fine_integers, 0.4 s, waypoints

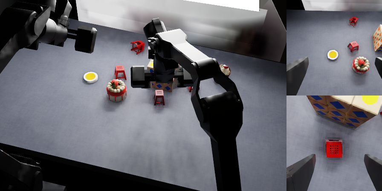R 417 1 76, 33 9 -94, 28 -96 1, 61. L 350 243 263, 74 -2 -67, -4 -100 -1, 86. Camera -351 -138 840, 67 17 -72, 25 -97 0
41705,77,7576,-30266,-4277,-5274,6135,34978,24286,26292,28652,-562,12731,8594

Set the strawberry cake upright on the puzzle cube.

42494,-9837,16313,-29574,-2389,-7895,6138,34974,24287,26305,28649,-559,12737,8600
